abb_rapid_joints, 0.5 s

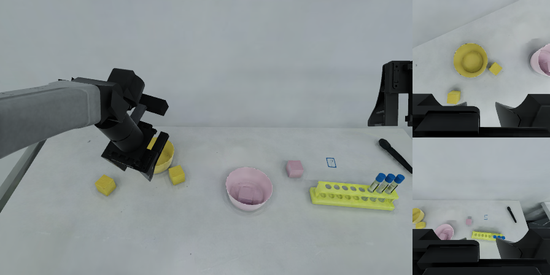R joints 1 72 72 -41 1 1, 338 -298 283, 74 0 -67, 0 -100 0, 73. L joints -14 103 78 -44 3 10, 362 210 108, 34 -14 -93, -41 -91 -1, 70. Camera -18 55 586, 72 -2 -69, -1 -100 1
T_ROB_R: MoveAbsJ [0.8,72.3,71.8,-41.2,0.6,0.7], vmax, fine, tool0;
T_ROB_R: g_MoveTo 73.4;
T_ROB_L: MoveAbsJ [-14.2,102.6,78.0,-44.2,3.2,9.8], vmax, fine, tool0;
T_ROB_L: g_MoveTo 69.9;

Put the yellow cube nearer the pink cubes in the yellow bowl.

T_ROB_L: MoveAbsJ [-2.4,100.1,75.3,-42.5,8.2,25.1], vmax, fine, tool0;
T_ROB_L: g_MoveTo 69.8;
